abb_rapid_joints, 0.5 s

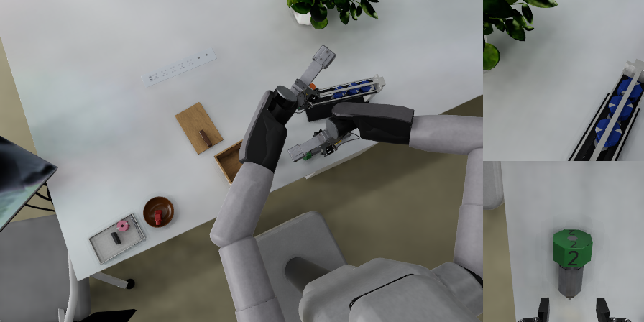R joints 91 40 -119 -89 29 41 52, 429 -201 62, 1 -3 -100, 100 1 1, 42. L joints -81 -6 87 -41 -64 37 -25, 588 -210 217, 28 -65 -71, -92 -40 0, 23. Camera 283 172 1120, 20 -9 -98, -41 -91 0
T_ROB_R: MoveAbsJ [91.4,39.9,-119.5,-88.8,28.6,41.0,51.5], vmax, fine, tool0;
T_ROB_R: g_MoveTo 42.5;
T_ROB_L: MoveAbsJ [-81.0,-6.3,87.3,-41.2,-64.4,37.4,-25.3], vmax, fine, tool0;
T_ROB_L: g_MoveTo 23.2;

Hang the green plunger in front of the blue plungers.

T_ROB_R: MoveAbsJ [87.0,38.0,-119.5,-85.3,28.6,39.5,48.7], vmax, fine, tool0;
T_ROB_R: g_MoveTo 43.5;
T_ROB_L: MoveAbsJ [-81.0,-6.2,87.3,-41.1,-64.3,37.2,-25.4], vmax, fine, tool0;
T_ROB_L: g_MoveTo 8.6;
